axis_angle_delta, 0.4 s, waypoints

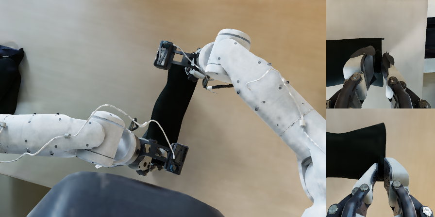R 528 -17 181, 19 34 -92, 98 -5 18, 8. L 241 -1 180, -2 -50 -86, -100 5 -1, 9. Camera 193 -25 1025, 22 6 -97, 25 -97 0

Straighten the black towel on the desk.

right position: 0.6 7.1 -6.3; rotation: -0.33 0.01 -0.94 0.3; gripper: 0.0
left position: 0.0 7.1 -6.3; rotation: 0.04 0.81 -0.58 0.5; gripper: 0.0
